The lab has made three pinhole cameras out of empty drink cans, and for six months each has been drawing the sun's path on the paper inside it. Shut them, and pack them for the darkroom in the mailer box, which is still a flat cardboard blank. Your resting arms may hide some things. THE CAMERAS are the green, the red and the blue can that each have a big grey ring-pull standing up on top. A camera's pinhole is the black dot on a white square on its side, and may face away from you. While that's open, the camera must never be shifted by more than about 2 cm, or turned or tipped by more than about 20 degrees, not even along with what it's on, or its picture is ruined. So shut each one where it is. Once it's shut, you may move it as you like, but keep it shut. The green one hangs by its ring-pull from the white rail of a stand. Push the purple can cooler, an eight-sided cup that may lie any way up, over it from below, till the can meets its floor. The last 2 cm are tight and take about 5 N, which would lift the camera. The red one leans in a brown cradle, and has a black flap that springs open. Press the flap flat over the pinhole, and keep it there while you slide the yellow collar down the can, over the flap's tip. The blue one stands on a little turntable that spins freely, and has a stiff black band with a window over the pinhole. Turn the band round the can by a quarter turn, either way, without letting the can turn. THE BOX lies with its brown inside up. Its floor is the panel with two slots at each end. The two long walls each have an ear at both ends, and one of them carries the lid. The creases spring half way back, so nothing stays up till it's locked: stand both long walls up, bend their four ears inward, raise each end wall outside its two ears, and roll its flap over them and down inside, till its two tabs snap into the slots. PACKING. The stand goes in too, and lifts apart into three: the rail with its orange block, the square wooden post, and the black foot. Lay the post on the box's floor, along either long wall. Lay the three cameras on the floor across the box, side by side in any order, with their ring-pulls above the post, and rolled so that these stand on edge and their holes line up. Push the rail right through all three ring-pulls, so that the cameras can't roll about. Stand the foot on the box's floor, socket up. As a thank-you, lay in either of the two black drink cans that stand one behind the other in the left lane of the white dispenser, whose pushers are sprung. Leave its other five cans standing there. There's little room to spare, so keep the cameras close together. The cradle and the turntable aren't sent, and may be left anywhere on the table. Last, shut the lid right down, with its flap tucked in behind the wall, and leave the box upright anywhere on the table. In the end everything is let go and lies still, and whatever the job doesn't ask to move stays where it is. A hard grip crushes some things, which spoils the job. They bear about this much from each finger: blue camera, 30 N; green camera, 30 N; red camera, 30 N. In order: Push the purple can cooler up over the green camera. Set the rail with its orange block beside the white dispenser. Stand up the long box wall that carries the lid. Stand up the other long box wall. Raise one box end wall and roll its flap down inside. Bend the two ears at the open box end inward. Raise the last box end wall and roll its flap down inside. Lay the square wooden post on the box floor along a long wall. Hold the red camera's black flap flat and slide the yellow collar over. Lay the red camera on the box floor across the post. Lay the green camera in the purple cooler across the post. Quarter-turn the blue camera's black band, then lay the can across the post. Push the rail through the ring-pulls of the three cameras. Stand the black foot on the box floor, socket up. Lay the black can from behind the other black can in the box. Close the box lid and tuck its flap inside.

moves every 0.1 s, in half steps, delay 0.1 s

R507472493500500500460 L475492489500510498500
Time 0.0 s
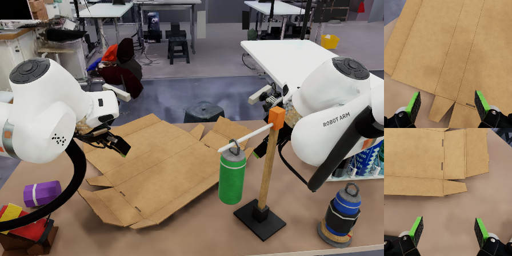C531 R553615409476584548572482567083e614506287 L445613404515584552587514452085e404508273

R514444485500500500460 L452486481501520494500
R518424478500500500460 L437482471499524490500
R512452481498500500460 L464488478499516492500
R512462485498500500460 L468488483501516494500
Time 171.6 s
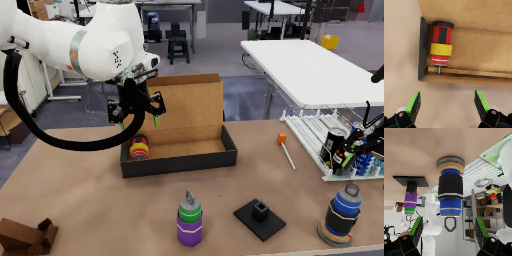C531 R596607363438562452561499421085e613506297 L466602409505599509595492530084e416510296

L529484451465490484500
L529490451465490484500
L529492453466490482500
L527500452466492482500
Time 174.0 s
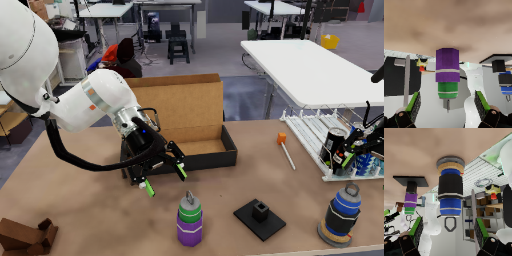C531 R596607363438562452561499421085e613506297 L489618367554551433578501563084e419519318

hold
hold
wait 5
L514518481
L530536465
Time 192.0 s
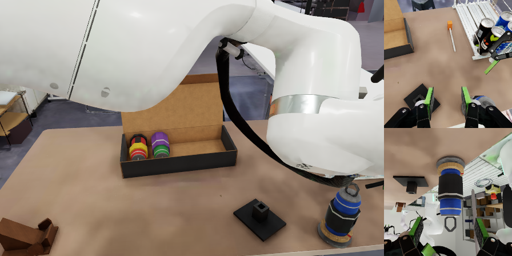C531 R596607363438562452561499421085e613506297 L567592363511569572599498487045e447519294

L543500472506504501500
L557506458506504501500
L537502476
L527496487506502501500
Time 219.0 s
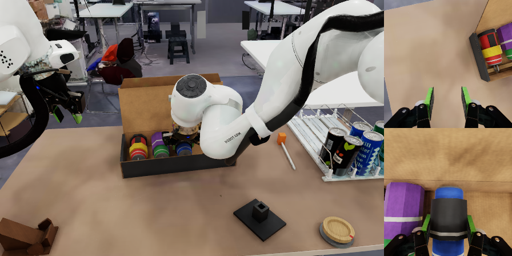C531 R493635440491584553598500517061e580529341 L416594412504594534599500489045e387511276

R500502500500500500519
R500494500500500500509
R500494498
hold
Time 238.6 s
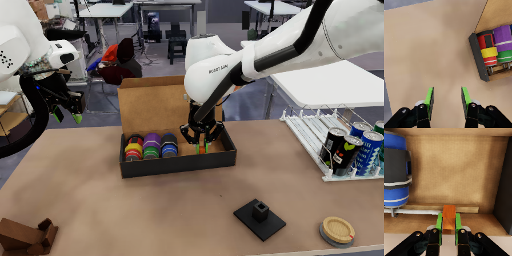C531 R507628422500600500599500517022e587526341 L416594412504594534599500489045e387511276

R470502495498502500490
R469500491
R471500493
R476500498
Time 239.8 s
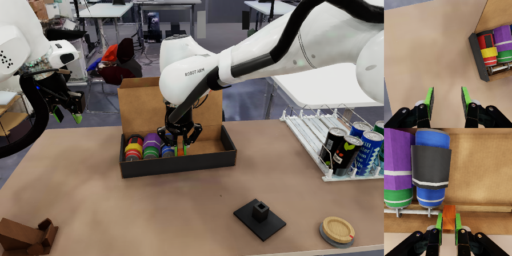C531 R491628419500600499599500516022e579532344 L416594412504594534599500489045e387511276

R492502499
R490500499
R486500499
R488500499
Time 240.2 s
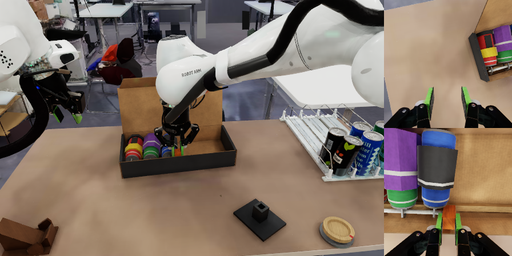C531 R489628418500600499599500516022e578533344 L416594412504594534599500489045e387511276

R496500500
hold
hold
hold
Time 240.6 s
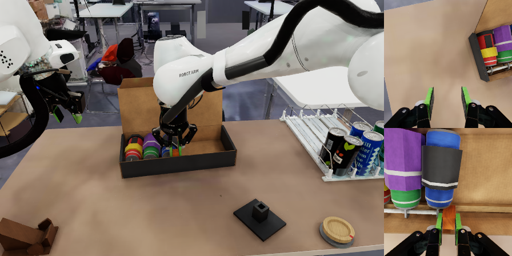C531 R488628418500600499599500516022e578534344 L416594412504594534599500489045e387511276

R500500500500502500514
R500500500500502500508
R500500500500500500508
hold
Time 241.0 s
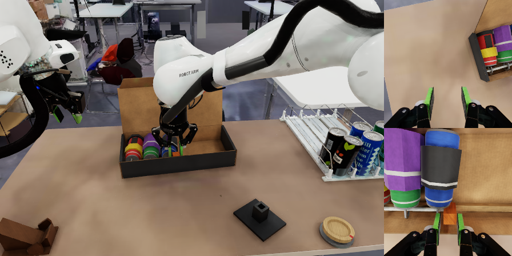C531 R488628418500600499599500515030e578534344 L416594412504594534599500489045e387511276

hold
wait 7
R500474500
R500446500
R500428498
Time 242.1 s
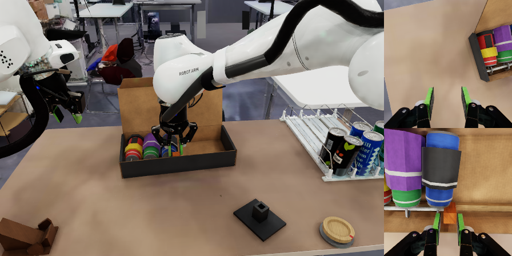C531 R488623419500600500599500515030e578533343 L416594412504594534599500489045e387511276

R500434496
R500444498
R500440498
R498462498
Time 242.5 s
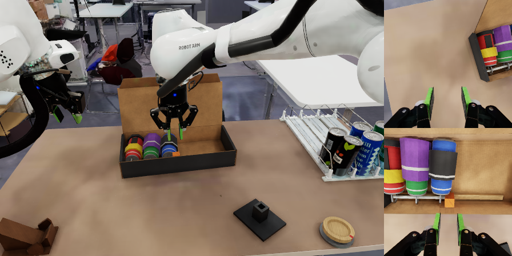C531 R488610419500600500599500515030e578531341 L416594412504594534599500489045e387511276

R498490498
R498510500
R498504502
hold
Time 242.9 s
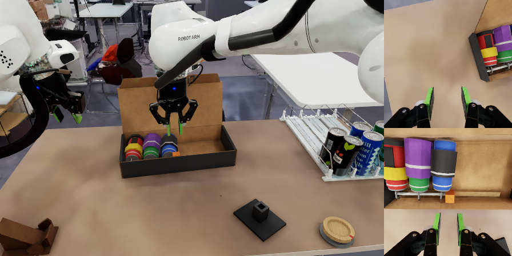C531 R488608419500600499599500515030e578531341 L416594412504594534599500489045e387511276

hold
hold
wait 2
R522498478504496502532
R542494458508490503532
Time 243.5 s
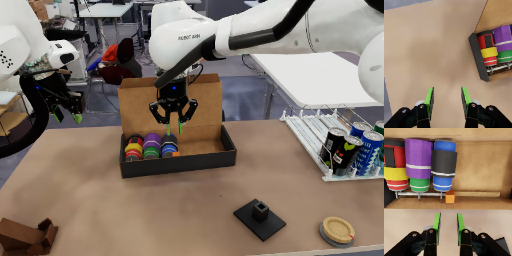C531 R491608416500600501598500518038e582526336 L416594412504594534599500489045e387511276

R558490446512488505528
R554492447512488505519
R551500453510488505509
R551498453510488505500
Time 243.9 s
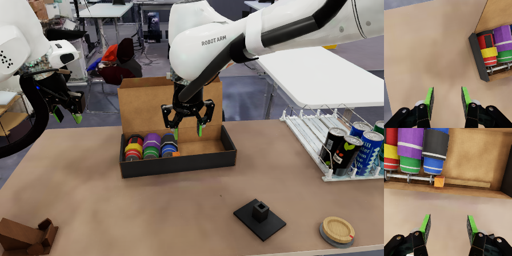C531 R502606406496600508596501527062e592515322 L416594412504594534599500489045e387511276

R551496451510488505500
R553498449512488505500
R549502451512490505500
R549506453509490507500
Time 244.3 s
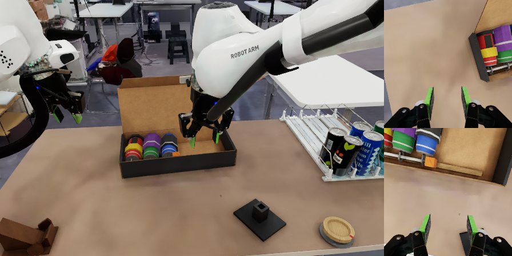C531 R513606395492599515593502536062e599508305 L416594412504594534599500489045e387511276

R549508453510488505500
R551510457510488505500
R549512453510490505500
R547516453509490507500
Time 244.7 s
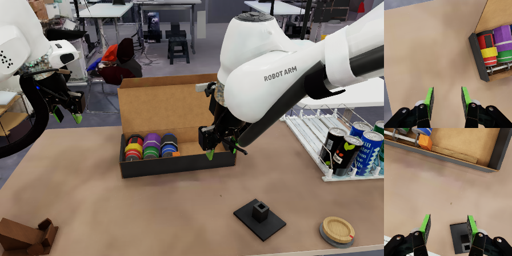C531 R522608387488597520590502543062e606507291 L416594412504594534599500489045e387511276

R549518453510488505500
R547520455510488505500
R545520454510488505500
R542520458510490505500
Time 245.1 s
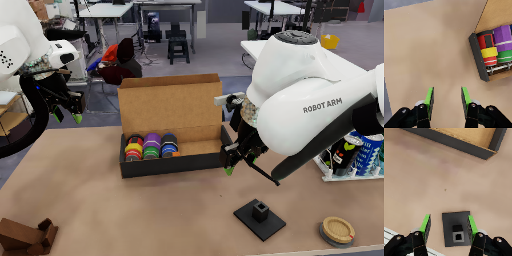C531 R533613376483595526586501551062e614508277 L416594412504594534599500489045e387511276

R527512473506494505500
R520508480504494504500
R518510482504494502500
R522512478504496502500
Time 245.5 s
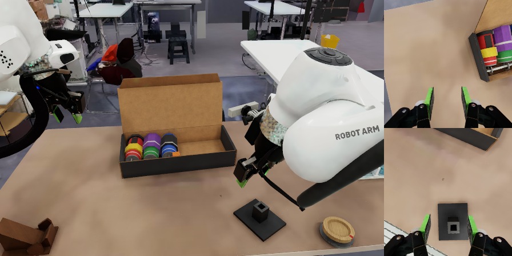C531 R539615372480594529584501555062e620510269 L416594412504594534599500489045e387511276

R516506478504496502500
R512504485504496502500
R509504489
R507504489502498502500
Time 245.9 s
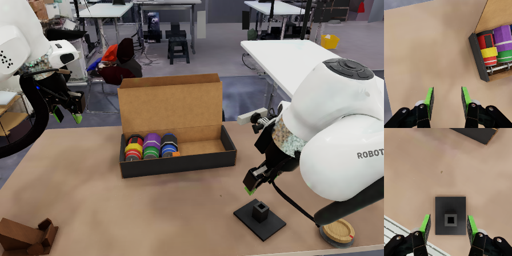C531 R541617369479593531583500557062e624512265 L416594412504594534599500489045e387511276

R507502491502496502500
R509502491
R509504491
R503500494
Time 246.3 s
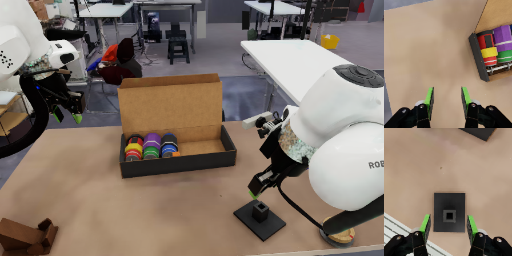C531 R543617367478593531582500558062e625513264 L416594412504594534599500489045e387511276

hold
hold
hold
hold
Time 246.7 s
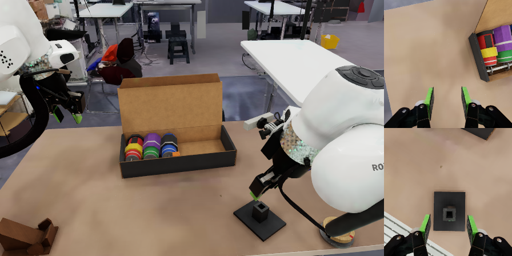C531 R543617367478593531582500558062e625512265 L416594412504594534599500489045e387511276

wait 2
R500528502
R500550502
R498558504
R496532504
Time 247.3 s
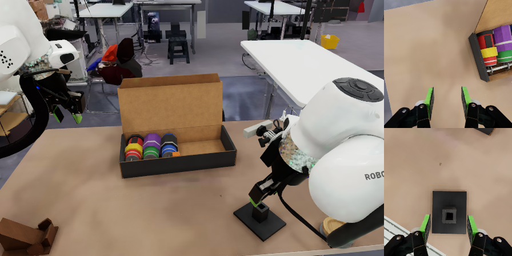C531 R543625367478593531582500558062e623511268 L416594412504594534599500489045e387511276

R498520502
R500524500
R500528502
R500518502
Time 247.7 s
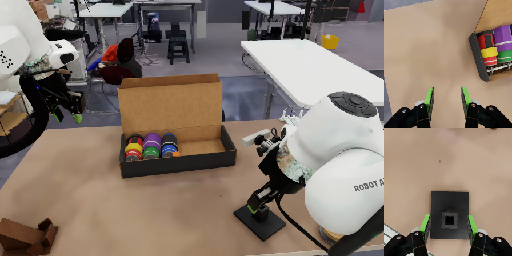C531 R543630367478593531581501558062e620509272 L416594412504594534599500489045e387511276

R500512502
R500512500
R500518502
R500516502
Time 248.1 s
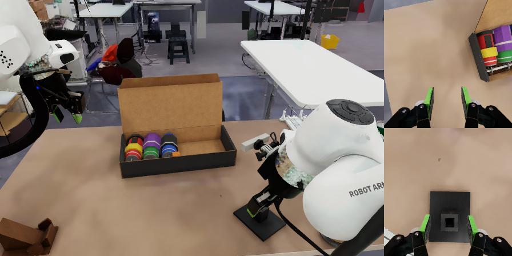C531 R543632367478592531581501558062e618508275 L416594412504594534599500489045e387511276

R500516502
R500512500
R500506502
hold
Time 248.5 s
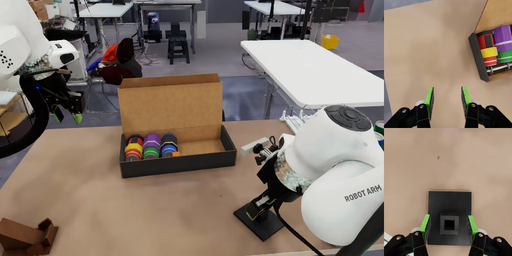C531 R543634367477592531581501558062e616508277 L416594412504594534599500489045e387511276

hold
hold
hold
R500502500500500500460
R500502500500500500460
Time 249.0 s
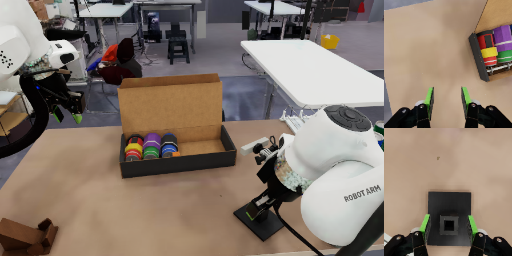C531 R543634368478592531582500558053e616508278 L416594412504594534599500489045e387511276

R500502500500500500460
R500500500502500500460
R500500500502500500463
R500500500500500500471
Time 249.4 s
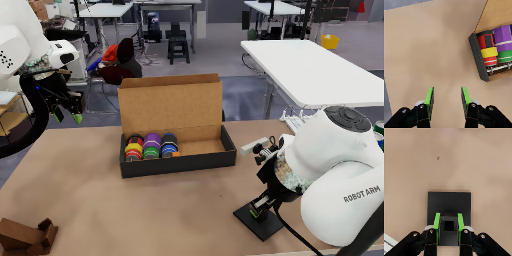C531 R543634368478592531582500558029e616508277 L416594412504594534599500489045e387511276

R500500500500500500471
R500500498500500500471
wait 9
R500456500
R500410500
R492386517
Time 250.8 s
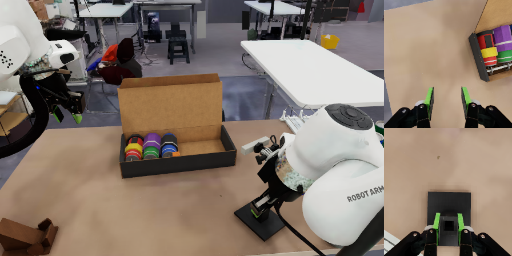C531 R543627367478592531582500558029e619509273 L416594412504594534599500489045e387511276

R489406529
R484452555498506500490
R481468570500512500490
R478480562500510500490
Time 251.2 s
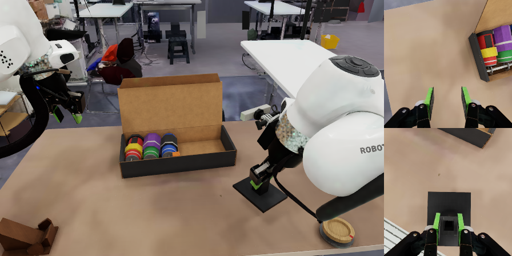C531 R541614375479593531584501554029e621511269 L416594412504594534599500489045e387511276

R476484562502510500490
R475484566502510500490
R474488578502510498490
R483490551502506500490
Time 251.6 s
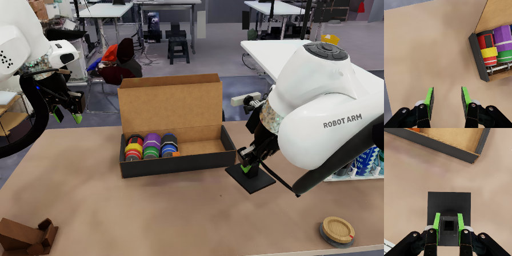C531 R536612389482593533588500548029e613507279 L416594412504594534599500489045e387511276

R483488549502506500490
R480486554502510500490
R472486580502512500490
R483492552502506500490
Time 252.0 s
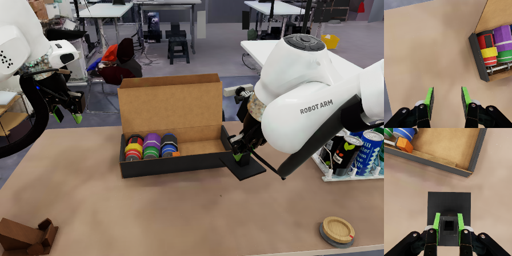C531 R533611399484593534591500542029e608506287 L416594412504594534599500489045e387511276

R483490545502506500490
R481484552502510500490
R474484580502512500490
R484492555
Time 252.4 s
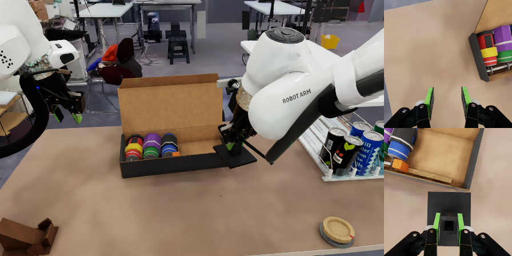C531 R529610411486592536593500536029e604507298 L416594412504594534599500489045e387511276

R483492547500506500490
R481488552500508500490
R474488580502510500490
R484494555502506502490
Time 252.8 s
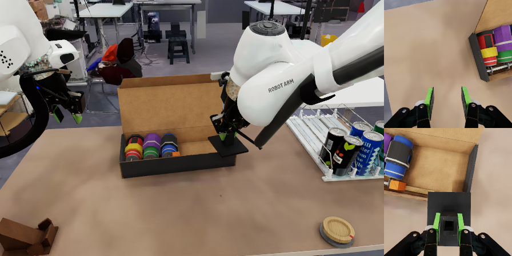C531 R525610421488593536595500530029e601508309 L416594412504594534599500489045e387511276

R483494545502506500490
R481488552502510500490
R474492578500512500490
R482498554500506500490
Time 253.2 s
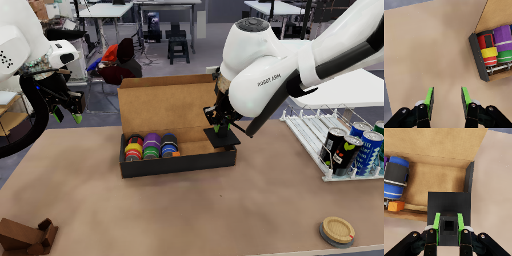C531 R522610432491593537597500524029e599512319 L416594412504594534599500489045e387511276

R485498547500506500490
R481498552502510500490
R477502570502510500490
R484526555502506500490
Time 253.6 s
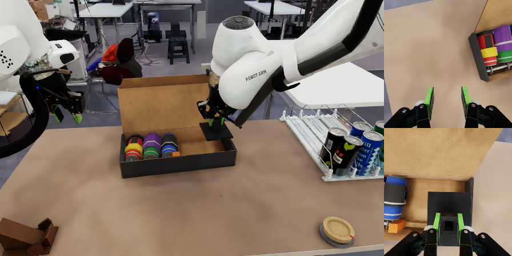C531 R519612441493592537598500519029e596516328 L416594412504594534599500489045e387511276

R493538529
R495550512
R497552512
R499534508
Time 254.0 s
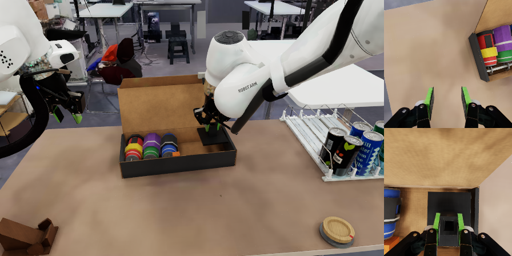C531 R518623443494593537598499518029e594520335 L416594412504594534599500489045e387511276

R499522508
R499518508
R499524508
R497520510
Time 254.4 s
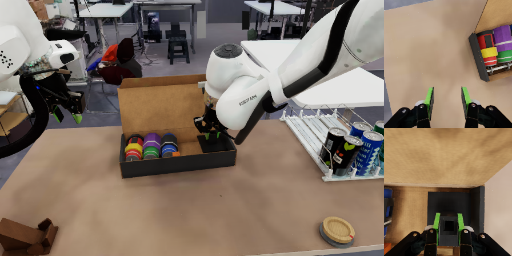C531 R518629443494593537598499518029e593522338 L416594412504594534599500489045e387511276

R497510510
R497504508
R499506508
R499506508
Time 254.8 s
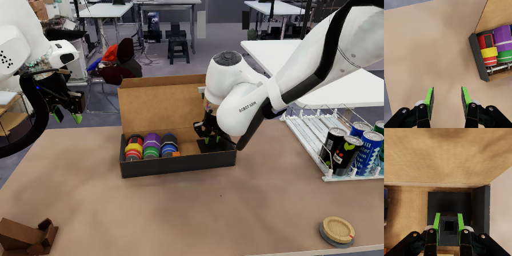C531 R518632443494593537598499518029e592523339 L416594412504594534599500489045e387511276

R499508508
R497506508
R499502508
R499500506
